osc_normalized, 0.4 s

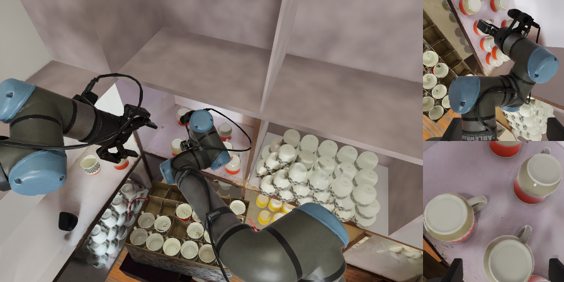R 727 247 99, 37 21 -91, 66 -74 10, 87. L 439 272 461, 50 -39 -77, 67 -39 63, 87. Camera 80 -20 1002, 59 19 -78, 30 -95 0

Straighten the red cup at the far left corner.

[-0.103, 0.495, 0.005, 0.091, 0.068, -0.221, -0.99, 0.000, 0.000, 0.000, 0.000, 0.000, 0.000, -1.00]
